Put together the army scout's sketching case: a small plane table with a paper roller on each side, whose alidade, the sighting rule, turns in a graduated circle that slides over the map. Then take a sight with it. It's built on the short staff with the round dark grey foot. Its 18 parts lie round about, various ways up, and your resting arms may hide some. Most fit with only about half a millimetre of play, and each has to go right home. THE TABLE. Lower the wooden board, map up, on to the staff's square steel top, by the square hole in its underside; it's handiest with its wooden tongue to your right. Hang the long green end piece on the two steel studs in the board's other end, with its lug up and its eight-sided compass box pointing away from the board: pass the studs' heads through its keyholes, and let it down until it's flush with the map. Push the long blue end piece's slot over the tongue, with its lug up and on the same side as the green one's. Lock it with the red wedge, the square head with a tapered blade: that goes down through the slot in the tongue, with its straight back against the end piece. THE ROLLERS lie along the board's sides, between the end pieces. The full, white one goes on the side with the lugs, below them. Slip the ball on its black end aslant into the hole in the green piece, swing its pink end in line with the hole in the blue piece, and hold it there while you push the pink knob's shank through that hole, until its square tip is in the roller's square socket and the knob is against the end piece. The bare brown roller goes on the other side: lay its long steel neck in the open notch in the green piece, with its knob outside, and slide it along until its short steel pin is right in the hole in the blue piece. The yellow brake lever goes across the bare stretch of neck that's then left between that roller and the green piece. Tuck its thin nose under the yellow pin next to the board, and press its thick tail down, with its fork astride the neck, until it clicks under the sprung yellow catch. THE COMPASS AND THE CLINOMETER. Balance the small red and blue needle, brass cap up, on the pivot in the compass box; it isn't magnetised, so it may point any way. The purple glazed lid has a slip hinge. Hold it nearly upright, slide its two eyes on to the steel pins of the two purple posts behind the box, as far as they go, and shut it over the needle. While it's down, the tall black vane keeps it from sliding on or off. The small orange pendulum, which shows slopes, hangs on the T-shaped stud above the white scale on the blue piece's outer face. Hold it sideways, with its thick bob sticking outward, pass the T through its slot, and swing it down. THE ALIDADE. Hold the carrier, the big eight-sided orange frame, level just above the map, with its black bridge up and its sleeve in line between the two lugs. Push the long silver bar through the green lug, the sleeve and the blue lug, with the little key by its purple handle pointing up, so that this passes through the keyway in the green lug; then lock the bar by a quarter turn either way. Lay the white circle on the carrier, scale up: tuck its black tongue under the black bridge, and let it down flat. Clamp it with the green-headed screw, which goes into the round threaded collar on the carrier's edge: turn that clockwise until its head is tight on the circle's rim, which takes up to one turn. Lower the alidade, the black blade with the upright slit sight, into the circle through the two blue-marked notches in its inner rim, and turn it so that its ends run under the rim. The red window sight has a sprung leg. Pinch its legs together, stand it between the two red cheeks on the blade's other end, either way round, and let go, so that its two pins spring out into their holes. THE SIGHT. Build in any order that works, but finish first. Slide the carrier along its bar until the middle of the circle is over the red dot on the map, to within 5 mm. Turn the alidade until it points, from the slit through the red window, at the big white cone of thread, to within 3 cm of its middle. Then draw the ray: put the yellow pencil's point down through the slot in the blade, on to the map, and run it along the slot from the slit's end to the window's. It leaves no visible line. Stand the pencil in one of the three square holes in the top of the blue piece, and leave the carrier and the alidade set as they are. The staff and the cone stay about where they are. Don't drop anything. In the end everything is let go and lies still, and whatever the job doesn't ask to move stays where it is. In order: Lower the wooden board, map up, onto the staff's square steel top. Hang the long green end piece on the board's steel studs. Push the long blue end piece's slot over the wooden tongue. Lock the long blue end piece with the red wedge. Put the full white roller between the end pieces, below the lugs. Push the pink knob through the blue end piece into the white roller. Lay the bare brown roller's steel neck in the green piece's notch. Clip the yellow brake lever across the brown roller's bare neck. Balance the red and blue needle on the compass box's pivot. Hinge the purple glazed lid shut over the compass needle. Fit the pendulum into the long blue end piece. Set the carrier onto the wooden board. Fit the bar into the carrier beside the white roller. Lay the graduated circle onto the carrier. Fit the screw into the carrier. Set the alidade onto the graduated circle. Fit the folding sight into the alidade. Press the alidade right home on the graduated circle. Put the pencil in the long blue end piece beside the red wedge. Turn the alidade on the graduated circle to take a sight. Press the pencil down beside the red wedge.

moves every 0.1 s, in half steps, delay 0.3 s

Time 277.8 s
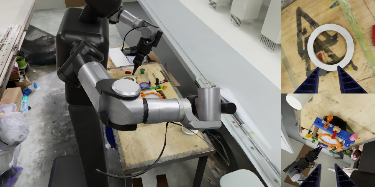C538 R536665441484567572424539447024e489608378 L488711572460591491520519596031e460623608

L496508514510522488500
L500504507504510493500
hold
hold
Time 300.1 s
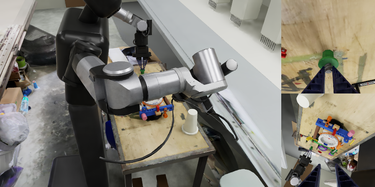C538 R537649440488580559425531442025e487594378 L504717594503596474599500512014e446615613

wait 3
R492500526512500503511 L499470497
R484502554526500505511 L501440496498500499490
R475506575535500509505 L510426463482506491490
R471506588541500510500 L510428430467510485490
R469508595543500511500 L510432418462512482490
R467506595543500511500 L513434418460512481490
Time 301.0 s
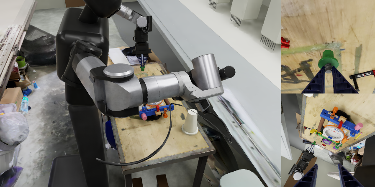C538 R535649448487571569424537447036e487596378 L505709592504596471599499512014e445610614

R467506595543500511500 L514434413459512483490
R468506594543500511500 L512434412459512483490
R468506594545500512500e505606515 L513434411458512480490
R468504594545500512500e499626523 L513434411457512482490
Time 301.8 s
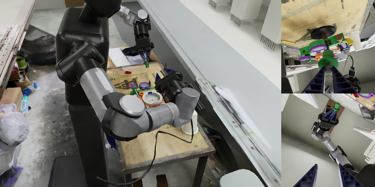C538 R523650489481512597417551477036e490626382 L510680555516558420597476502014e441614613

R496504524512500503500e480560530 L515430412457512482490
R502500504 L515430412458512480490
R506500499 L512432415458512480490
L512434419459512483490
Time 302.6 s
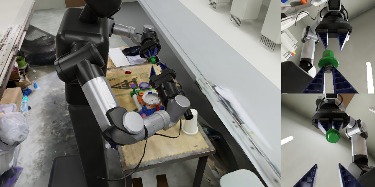C538 R519650502481488597415551490036e487646392 L515652519508497400587452508014e449644603

hold
hold
hold
R496498521
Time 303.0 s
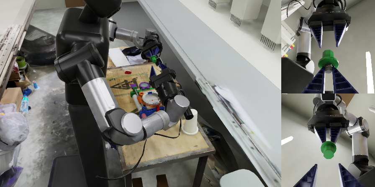C538 R519650502481488598414551490036e487648393 L516648514505489401586450510014e452648599

R492498542501500503500
R486494543
R489494536
R492494531
R492494526
R495496516
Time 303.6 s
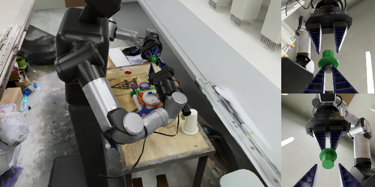C538 R518650509482488598414549490036e488650395 L516648514505489401586450510014e452648599

R496496507
R496498502
hold
R497498501500500500464
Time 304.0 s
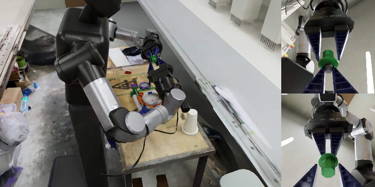C538 R517649513482488598414549490036e489651397 L516648514505489401586450510014e452648599

R497498501500500500464
R499500502500500500480
R499500502500500500481
R499500502500500500481
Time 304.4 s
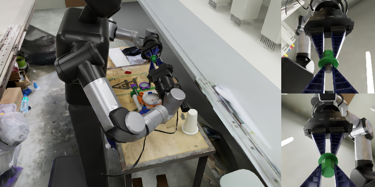C538 R517649513482488598414550490020e489651397 L516648514505489401586450510014e452648599

R499500502500500500481
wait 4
L500500500500500500514
L500500500500500500509
L500500500500500500506
hold
hold
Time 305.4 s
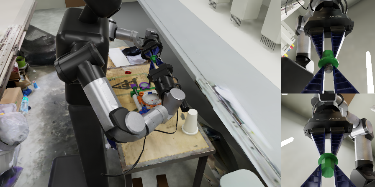C538 R517649513482488598414549490019e489651397 L516648514505489401586450510019e452648599

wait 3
L499502509
L499502521
L499506538
L498508547
L500508548
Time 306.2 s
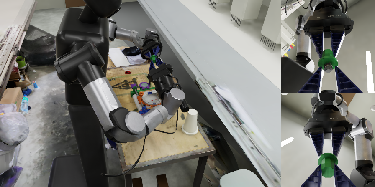C538 R517649513482488598414549490019e489651397 L516648516505489401586450510023e452648599

L500508548
L500506529
L501502510
hold
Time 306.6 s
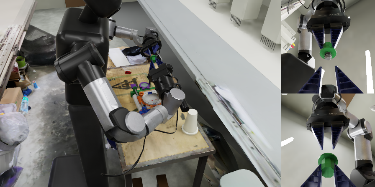C538 R517649513482488598414549490019e489651397 L515649526504489401586449510023e451647601

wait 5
R497506498501492484490 L501510517512500493500
R493512496504482469490 L504520534522500488500
R498516496504478457490 L511528553532496480500
R496520495504474450490 L511536560539496477500
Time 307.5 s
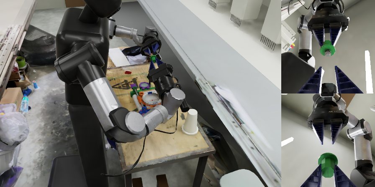C538 R515650513478488597417554488019e491650399 L515650528504492400585448508023e451644602

R496518495504472450490 L512536565541496477500
R495520497505472448490 L512534565541498477500
R493520496507470449490 L511534567541498477500
R493518496506470451490 L510536566540496476500
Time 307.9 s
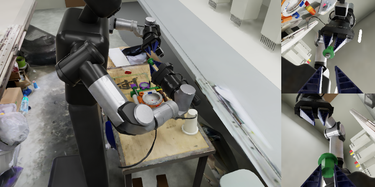C538 R513653511459495591440577478019e498648406 L517656538506514401577437496023e451637606

R495518497507470449490 L510536561539496477500
R493518496508468451490 L508534558538498479500
R493518496509468453490 L507524545528498483500
R493520496509466453490 L504518534520498487500
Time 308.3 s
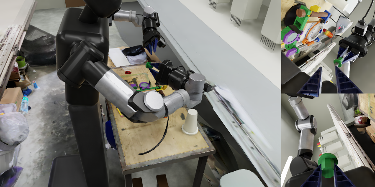C538 R511658510439513578486595474019e508642418 L519665554514544411564428474023e448627610

R493520496507466452490 L502510518512500493500
R493518496507466452490 L501504506
R492516495509464453490
R489516495509462453490
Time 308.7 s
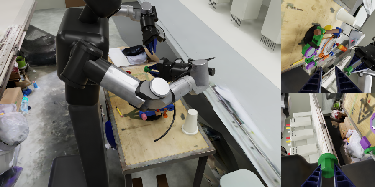C538 R509662509429529564522596481019e513636426 L520669561520556419558427464023e445622612

R489518495508462455490
R489518495508460455490e513456509
R489518495507458457490e513454509
R491518492504460457490
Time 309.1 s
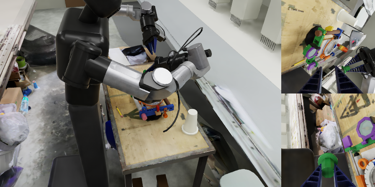C538 R508667507429554546560580500019e516628431 L520669561520556420557427463023e445622612

R490520493506460458490
R490518493507458457490
R490518493506456458490e507460504
R490518493504456457490e507456504
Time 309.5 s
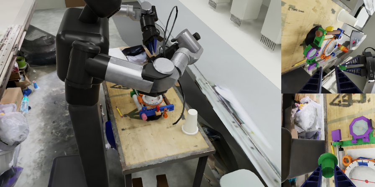C538 R506671506437571530577559522020e518621433 L520669561520556420557427463023e445622612

R494520491501458458490
R490518493502456461490
R489518495499456461490
R487518494497456460490
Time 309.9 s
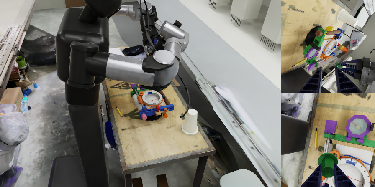C538 R505676504458590514580529552020e519614435 L520669561520556420557427463023e445622612

R489518495497454460490e500462526
R490518493496454462490e499460531
R493522493496462466490
R492528495498470475490
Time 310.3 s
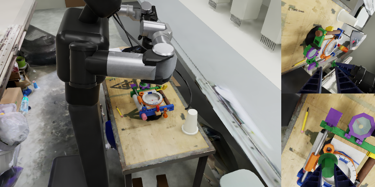C538 R503680503483599503565508576020e520609439 L520669561520556420557427463023e445622612

R492536497499484487490
R494540498
R497524498
R498508499
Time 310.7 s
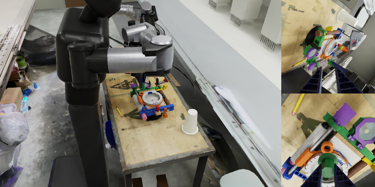C538 R503684503502600500548499588020e519606444 L520669561520556420557427463023e445622612

hold
hold
R497506501
R496510502501500503490
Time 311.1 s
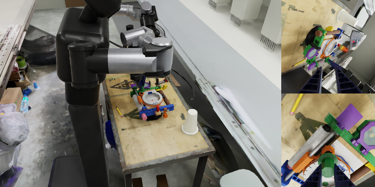C538 R502688502502600500547499588020e519608444 L520669561520556420557427463023e445622612

R497510501
R500508500
R500506500
hold
hold
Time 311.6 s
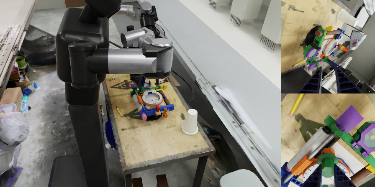C538 R502690503501600500547499588020e519609444 L520669561520556420557427463023e445622612

hold
hold
R500502500
R500504500
R500504500
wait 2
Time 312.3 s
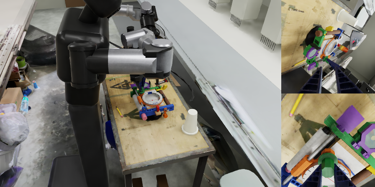C538 R502690503501600500547499588020e519609444 L520669561520556420557427463023e445622612

R500502500
R500502500
R502502501
R502502501
R501502498
R501502498
hold
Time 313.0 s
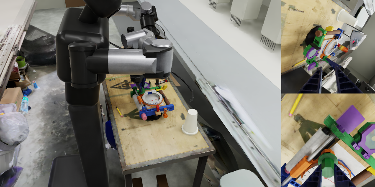C538 R502691503501600500547499588020e519610444 L520669561520556420557427463023e445622612

R501502498
hold
R499502497
R499504497
R500500500
hold
R500498500
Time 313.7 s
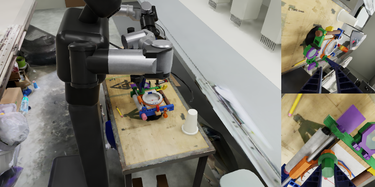C538 R502691503501600500547499588020e519610444 L520669561520556420557427463023e445622612

R500496500
R498494499
R498496499
hold
hold
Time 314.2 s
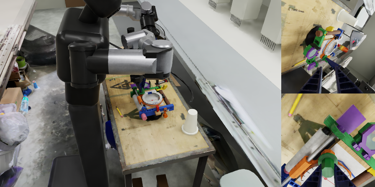C538 R502691503501600500547499588020e519610444 L520669561520556420557427463023e445622612

hold
R500496500500544500490
R500498500502588501490
R502500501502598501490
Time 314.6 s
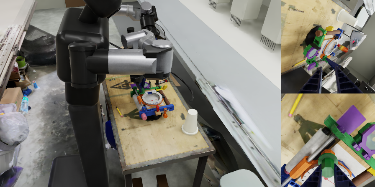C538 R502691503501600500547499588020e519610445 L520669561520556420557427463023e445622612

R500500500500598500490
R499500502500598500490
R499500502502598501490
R500500500502600501490
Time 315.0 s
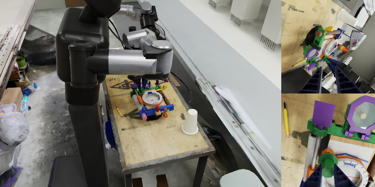C538 R502691502501600500590499544020e519611445 L520669561520556420557427463023e445622612

R500504500502600501490
R500506500502598501490
R500504500502598501490
R500502500502598501490
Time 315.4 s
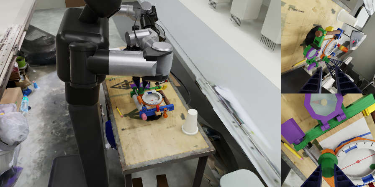C538 R502691502502600500595498469020e519613445 L520669561520556420557427463023e445622612

R499504502502598501490
R499508502502600501490
R499508502502598501490
R500504500502574501490
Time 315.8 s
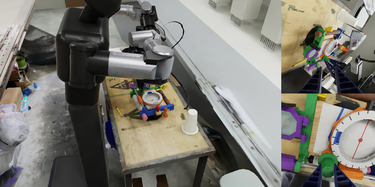C538 R502692502502600499538499408020e519616442 L520669561520556420557427463023e445622612

R497502501502550501490
R497500501502544501490
R497500501502544501490
R499500502502544501490
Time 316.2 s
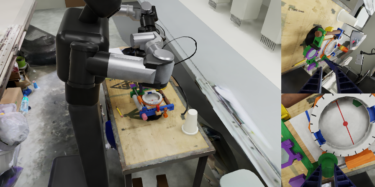C538 R502692502501600499485500401020e519618440 L520669561520556420557427463023e445622612

R499500502502544501490
R499500502500544500490
R500502500501544498490
R500506500503544499490
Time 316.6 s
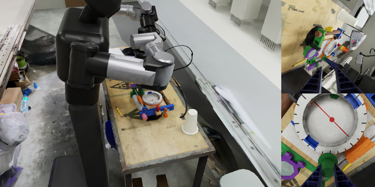C538 R502692503501600500452500412020e519619438 L520669561520556420557427463023e445622612

R498508499502544501490
R498506499500546500490e501498496
R499500497500546500490e501494496
R499498497500544500490
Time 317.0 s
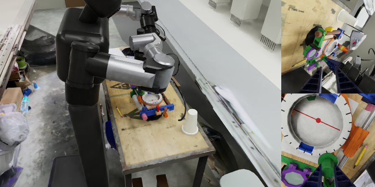C538 R502693503501600500425501433020e519620436 L520669561520556420557427463023e445622612

R498498499500544500490
R498500499500544500490
R498504499502544501490
R498506499502544501490
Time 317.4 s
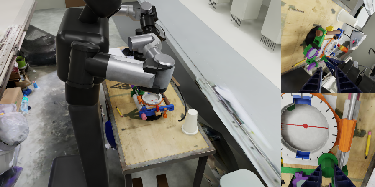C538 R502693503501600500407501464020e519620436 L520669561520556420557427463023e445622612

R498504499500544500490
R500500500500500500490
R500500500500500500490
R502500501500516500490
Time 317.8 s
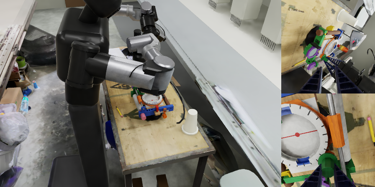C538 R502693503501600501400501498020e518622435 L520669561520556420557427463023e445622612

hold
hold
hold
hold
